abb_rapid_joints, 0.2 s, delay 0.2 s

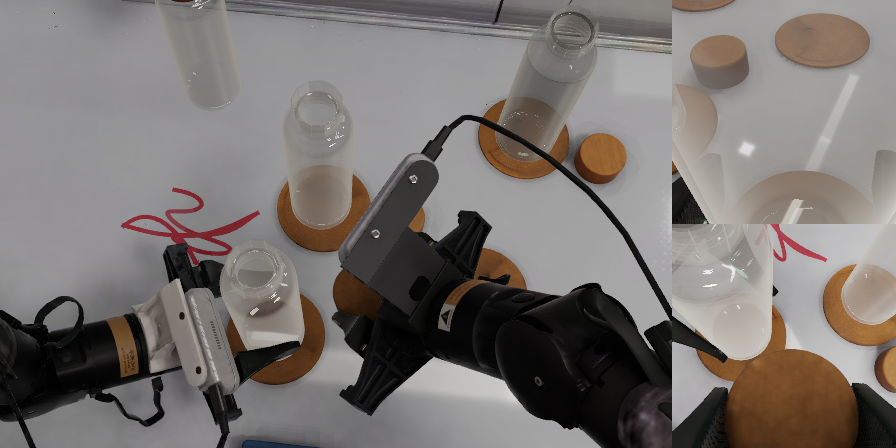R joints 41 82 -51 19 28 -36, 258 -43 197, 32 51 -80, 88 -48 5, 49. L joints -25 114 -23 39 -65 1, 266 40 77, 40 -83 -40, -90 -43 -1, 62. Camera 68 -36 855, 35 3 -94, 9 -100 0
T_ROB_R: MoveAbsJ [40.8,81.5,-51.3,18.9,28.4,-36.2], vmax, fine, tool0;
T_ROB_R: g_MoveTo 49.2;
T_ROB_L: MoveAbsJ [-24.9,114.3,-23.4,39.2,-65.1,0.9], vmax, fine, tool0;
T_ROB_L: g_MoveTo 61.9;

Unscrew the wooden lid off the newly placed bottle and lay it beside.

T_ROB_R: MoveAbsJ [44.9,86.6,-38.4,6.4,3.8,-17.3], vmax, fine, tool0;
T_ROB_R: g_MoveTo 35.5;
T_ROB_L: g_MoveTo 45.3;
